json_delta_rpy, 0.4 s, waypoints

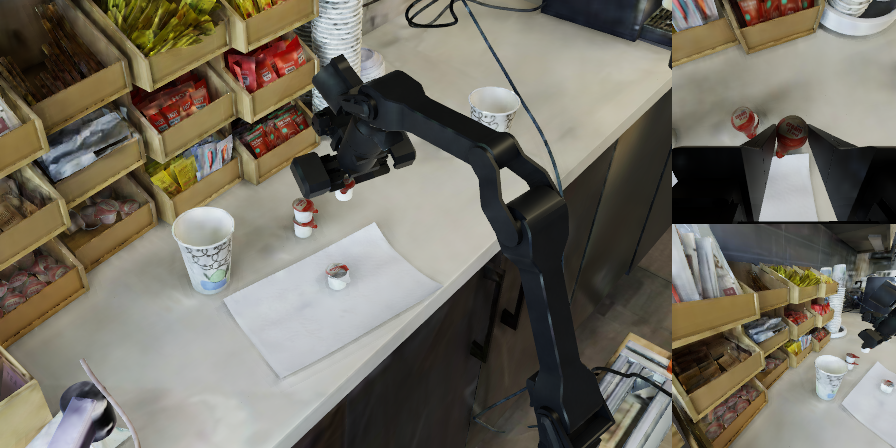R 479 -87 90, 42 -17 -89, -35 -94 1, 34. Camera -169 641 868, 50 -55 -66, -74 -67 0

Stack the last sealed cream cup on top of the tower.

{"arm": {"position": {"x": 0.3, "y": 0.0, "z": 7.2}, "rotation": {"roll": 0.1, "pitch": 0.0, "yaw": 0.0}}}
